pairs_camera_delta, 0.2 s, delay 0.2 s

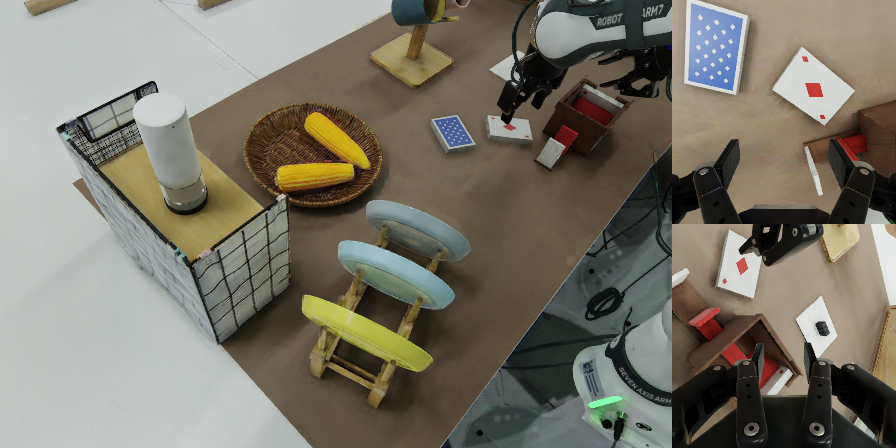R 538 -300 920, -40 -1 92, -8 -100 -4, 41. L 381 -228 956, -1 56 83, 86 -42 29, 83. Camera 732, 7 -57 -82

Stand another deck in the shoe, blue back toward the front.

R: position x=-8 y=+3 z=-27 rotation rx=+10.3 ry=-6.5 rz=-10.3 grip=-1 | L: position x=-81 y=+2 z=+6 rotation rx=+10.6 ry=-0.6 rz=+12.5 grip=+4
